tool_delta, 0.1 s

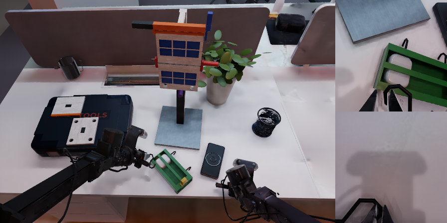R 231 802 270, 12 86 50, 97 0 -25, 3. L -101 721 358, 56 72 41, 79 -32 -53, 3. Camera 815, -3 79 61, 100 3 0

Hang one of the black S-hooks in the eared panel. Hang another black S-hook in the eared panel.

R500500500500500500497 L535509493489513482497
